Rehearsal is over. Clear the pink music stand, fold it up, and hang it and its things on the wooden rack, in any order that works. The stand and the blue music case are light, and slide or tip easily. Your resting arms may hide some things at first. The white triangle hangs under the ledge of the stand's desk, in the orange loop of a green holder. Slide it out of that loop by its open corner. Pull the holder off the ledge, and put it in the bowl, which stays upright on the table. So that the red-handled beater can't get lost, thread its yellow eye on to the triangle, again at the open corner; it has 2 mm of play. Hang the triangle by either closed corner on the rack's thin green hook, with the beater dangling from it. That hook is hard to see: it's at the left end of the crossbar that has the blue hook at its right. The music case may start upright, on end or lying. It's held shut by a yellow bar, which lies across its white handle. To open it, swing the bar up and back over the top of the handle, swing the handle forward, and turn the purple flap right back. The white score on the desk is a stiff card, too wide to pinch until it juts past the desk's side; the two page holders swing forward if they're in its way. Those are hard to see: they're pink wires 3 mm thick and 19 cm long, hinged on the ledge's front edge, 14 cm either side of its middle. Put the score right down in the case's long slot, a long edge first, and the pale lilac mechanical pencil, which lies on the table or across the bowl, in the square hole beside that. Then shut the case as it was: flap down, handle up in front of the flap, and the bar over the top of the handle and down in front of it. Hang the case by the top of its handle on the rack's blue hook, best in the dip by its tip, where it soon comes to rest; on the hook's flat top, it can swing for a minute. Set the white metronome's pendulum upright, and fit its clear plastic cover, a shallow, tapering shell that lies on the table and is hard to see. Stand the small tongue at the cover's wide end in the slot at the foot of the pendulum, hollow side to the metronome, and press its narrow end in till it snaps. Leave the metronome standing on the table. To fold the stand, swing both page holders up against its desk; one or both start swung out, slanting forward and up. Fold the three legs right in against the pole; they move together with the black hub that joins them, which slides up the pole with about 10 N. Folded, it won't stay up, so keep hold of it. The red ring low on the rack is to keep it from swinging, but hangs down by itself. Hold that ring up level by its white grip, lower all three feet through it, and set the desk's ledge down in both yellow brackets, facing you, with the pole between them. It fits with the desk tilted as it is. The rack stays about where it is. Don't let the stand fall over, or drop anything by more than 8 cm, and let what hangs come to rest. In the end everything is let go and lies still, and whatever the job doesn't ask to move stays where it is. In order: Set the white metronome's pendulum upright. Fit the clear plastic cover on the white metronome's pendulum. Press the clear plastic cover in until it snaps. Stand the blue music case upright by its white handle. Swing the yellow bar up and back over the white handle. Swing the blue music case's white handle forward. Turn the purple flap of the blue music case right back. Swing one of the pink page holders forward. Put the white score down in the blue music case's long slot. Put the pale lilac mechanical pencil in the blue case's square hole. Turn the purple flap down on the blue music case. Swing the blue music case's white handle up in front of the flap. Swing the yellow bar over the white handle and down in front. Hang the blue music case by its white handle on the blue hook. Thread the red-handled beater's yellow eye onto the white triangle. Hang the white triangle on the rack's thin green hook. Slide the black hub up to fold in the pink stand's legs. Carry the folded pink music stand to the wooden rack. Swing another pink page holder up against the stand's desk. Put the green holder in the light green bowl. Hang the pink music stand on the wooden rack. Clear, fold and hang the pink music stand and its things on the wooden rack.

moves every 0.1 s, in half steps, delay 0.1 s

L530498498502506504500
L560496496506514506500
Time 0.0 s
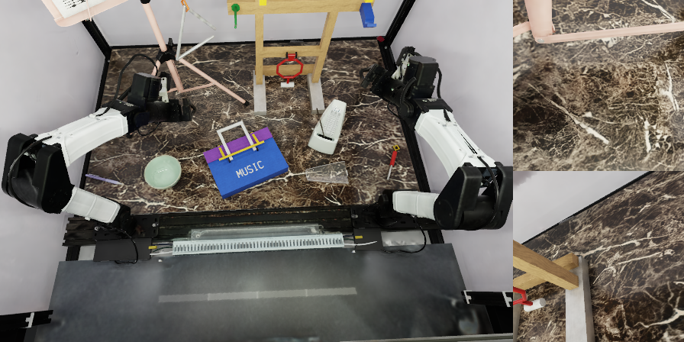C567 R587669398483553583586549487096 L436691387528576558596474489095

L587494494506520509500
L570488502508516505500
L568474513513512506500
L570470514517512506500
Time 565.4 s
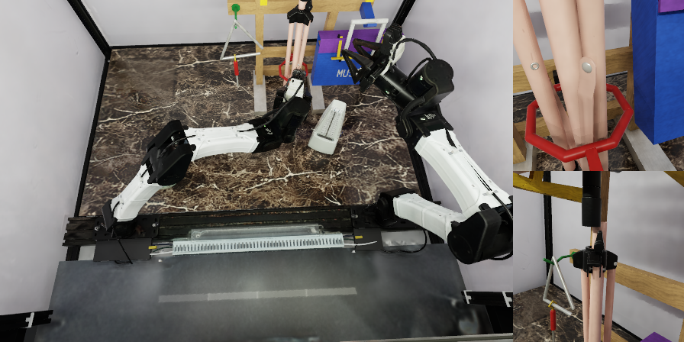C567 R552621380431484570571497570037 L529671393523519595597502476051

hold
L499506502
L499514502
L499520502
L498526503
L498532503
L500536504498498499490
L500540504
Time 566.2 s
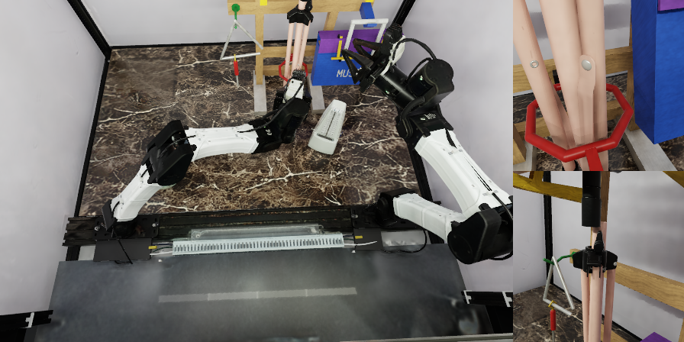C567 R552621380431484570571497570037 L529672393524518596597502476051

L498546506
L498546506
L500550507
L499554509
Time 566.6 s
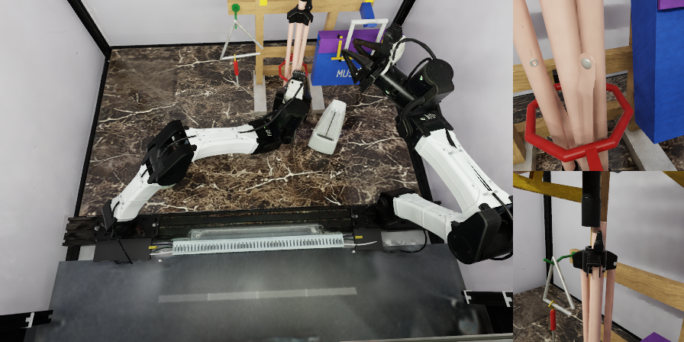C567 R552621380431484570571497570037 L529672393524517596597503476051

L499558509
L501564510494498498490
L501562510494498498490
L501562510494498498490
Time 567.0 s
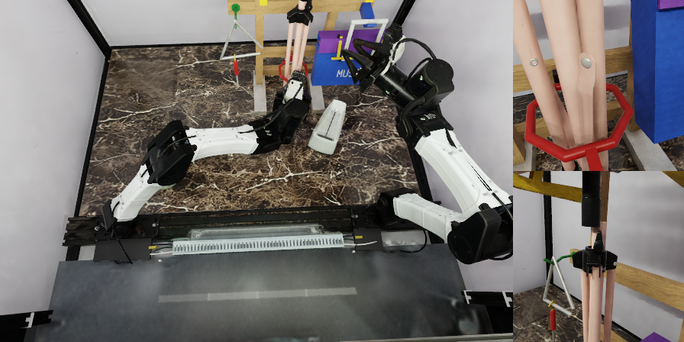C567 R552621380431484570571497570037 L529672393524517596597503475051

L501562510494498498490
L501562510494498498490
L501562510494498498490
L500562512494498498490
L499558509
L500542507
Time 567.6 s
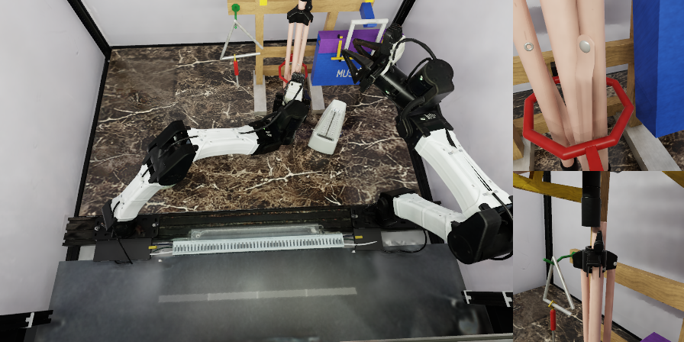C567 R552621380431484570571497570037 L529676394524519595597502475051

L500518504
hold
L499490497
L499490497
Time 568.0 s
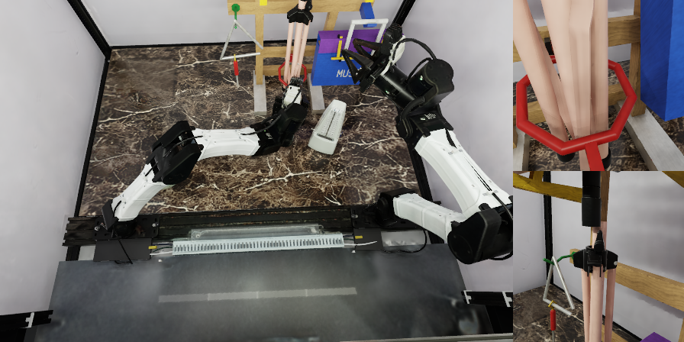C567 R552621380431484570571497570037 L529681395524520595597502475051

L499490497
L499490497
L499490497
L499490497
L499490497
L499490497
L499490497
L499490497
L499490497
L498490499
L497492501
L497492501
L497492501
L497492501502498501524
L497492501502498501524
L497492501502498501523
L507496497
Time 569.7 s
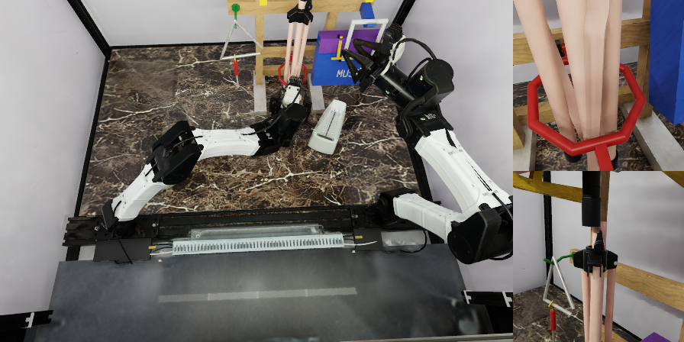C567 R552621380431484570571497570037 L527681395520519596598502479073

L511498498498508499500
L514498497497508501500
L514498497497508501500
L512498496497508501500
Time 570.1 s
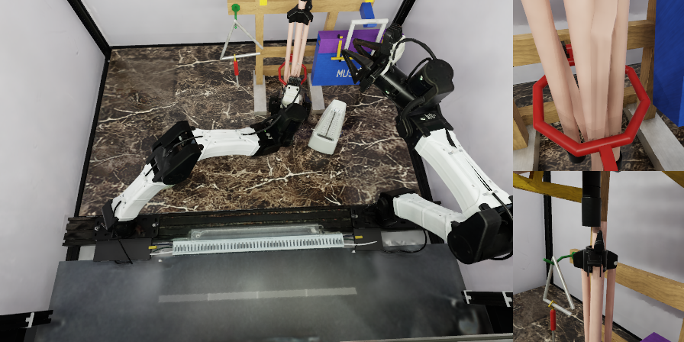C567 R552621380431484570571497570037 L527680395520519596598502480074

L508498498499506502500
L500498486
L494494472
L487490461
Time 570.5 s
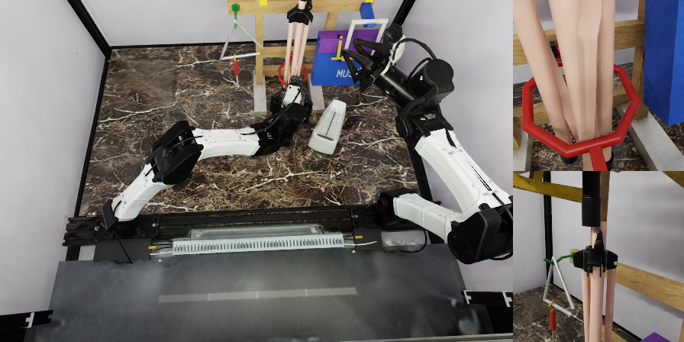C567 R552621380431484570571497570037 L528680395522519596597501477074

L481488452
L472482444
L461478442
L450474444502494497500
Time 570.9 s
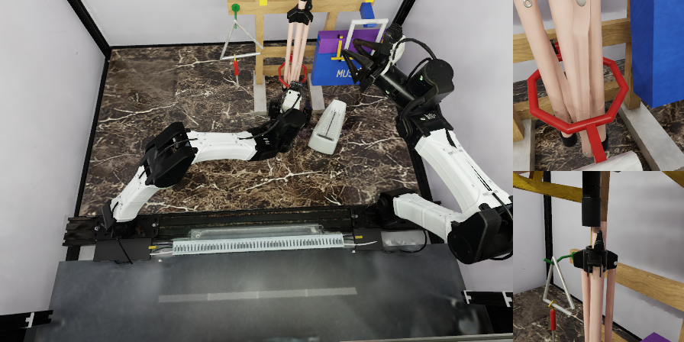C567 R552621380431484570571497570037 L527679387525521595596503474074

L446468451502492494500
L449470457502492494500
L461482475502492494500
L465492480502492497500
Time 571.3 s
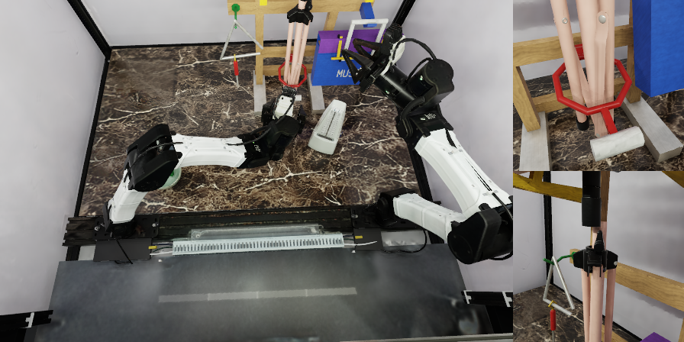C567 R552621380431484570571497570037 L521673380526520595596503473074

L469502482500492500500
L467508481499492502500
L471502482500492500500
L470500483500492500500
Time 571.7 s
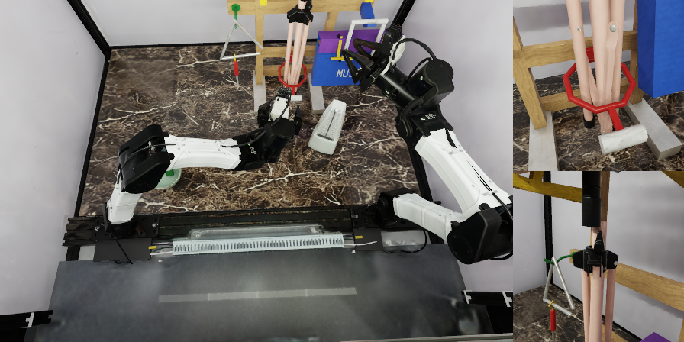C567 R552621380431484570571497570037 L519670377525520595597501474074

L472504484501492503500
L471510486500494504500
L472510484500494504500
L474512488500494504500
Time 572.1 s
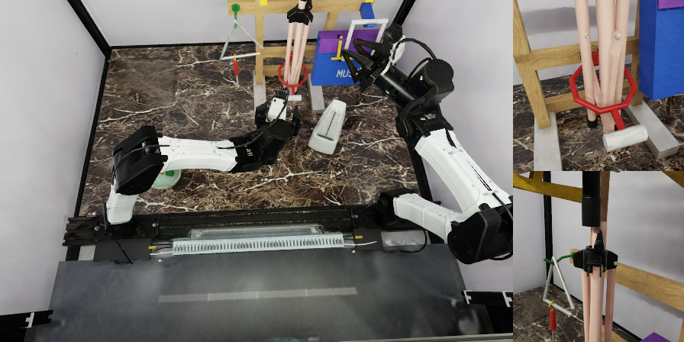C567 R552621380431484570571497570037 L517668375525519595597500474074

L479512491501494503500
L482516495500494504500
L482520498500494504500
L485518497500494504500
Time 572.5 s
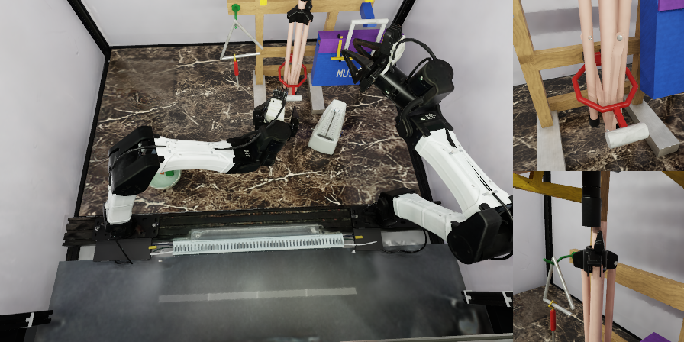C567 R552621380431484570571497570037 L516667374525519595597500474074

L484518499500494504500
L487514499499494502500
L491510499
L497504498
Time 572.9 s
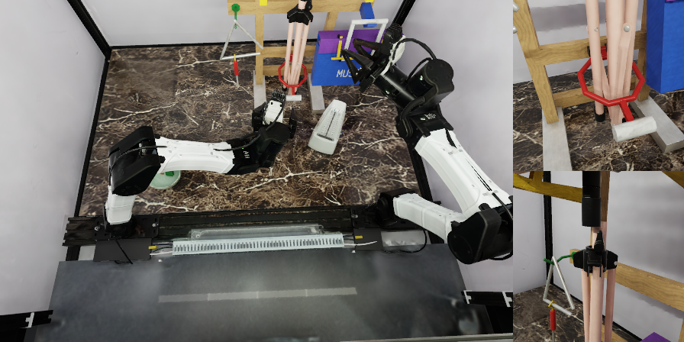C567 R552621380431484570571497570037 L514669374523519595597502476074

hold
hold
hold
hold
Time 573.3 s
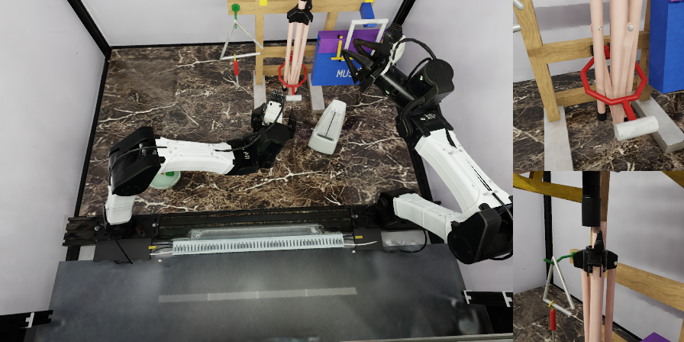C567 R552621380431484570571497570037 L514669374522519596597501477074

hold
hold
hold
hold
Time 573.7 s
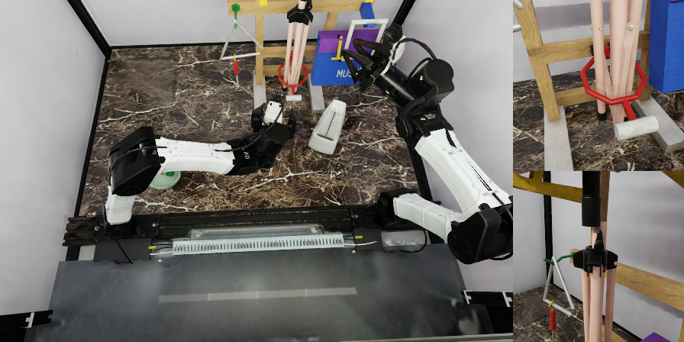C567 R552621380431484570571497570037 L514669374522519596597501477074

hold
hold
hold
hold
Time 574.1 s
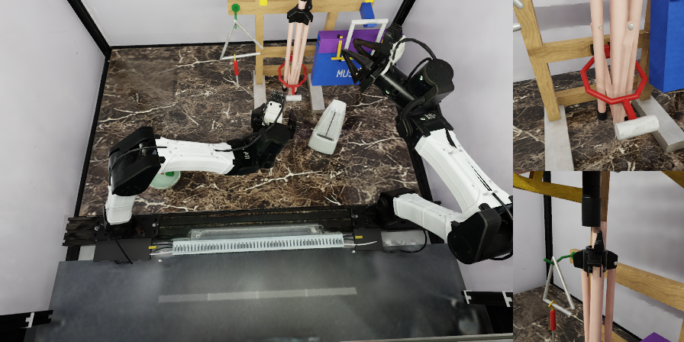C567 R552621380431484570571497570037 L514670373522520596597502477074

hold
hold
hold
hold
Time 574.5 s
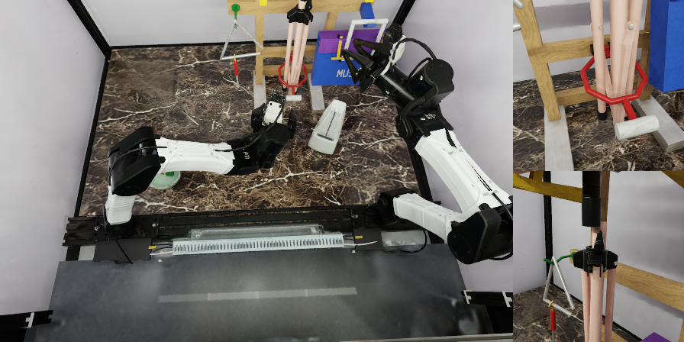C567 R552621380431484570571497570037 L514670373522520596597502477074

hold
hold
hold
hold
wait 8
done
